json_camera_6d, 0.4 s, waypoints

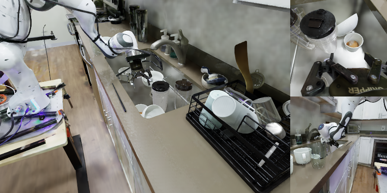R -17 -54 930, 27 96 -10, -95 25 -19, 87. Camera 499, 0 -78 -62
{"arm": {"position": [-0.017, -0.054, 0.930], "rotation": [0.163, -0.143, -0.976, -0.949, 0.247, -0.194], "gripper": 0.087}}

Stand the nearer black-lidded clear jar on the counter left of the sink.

{"arm": {"position": [0.075, -0.007, 0.976], "rotation": [0.114, -0.317, -0.942, -0.976, 0.141, -0.165], "gripper": 0.088}}
